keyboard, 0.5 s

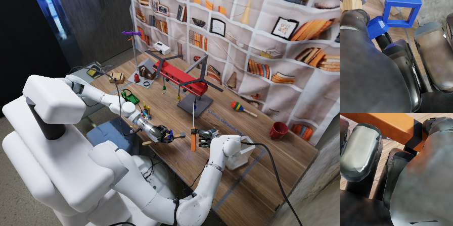R 123 968 607, -89 32 31, -41 -87 -27, 14, tips -39 -150 239, -39 -172 240, -18 -139 143, 9 -133 147, 29 -139 138. L 8 1071 647, 89 35 28, 32 -6 -94, 13, tips -11 163 229, -13 184 229, 1 151 133, 23 148 131, 42 154 122. Camera 1185, 0 80 60, 100 0 0

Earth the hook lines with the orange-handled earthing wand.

R> r1 x14 L> d50 r20 w40 i2 q18 x13
